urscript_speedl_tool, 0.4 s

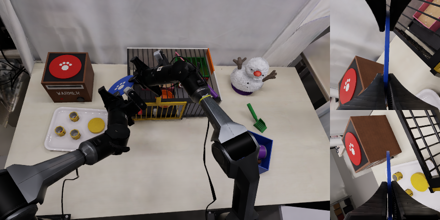R -48 619 460, -70 65 29, 56 76 -32, 4. L -99 630 397, -14 45 88, 56 77 -31, 4. Camera 867, 9 87 48, 99 -10 0

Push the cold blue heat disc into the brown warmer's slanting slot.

speedl(in_tool([0.002, 0.001, 0.000, 0.00, 0.00, 0.00]), a=5) # right
rq_move(255) # right
speedl(in_tool([-0.001, 0.000, 0.000, 0.00, 0.00, 0.00]), a=5) # left
rq_move(255) # left
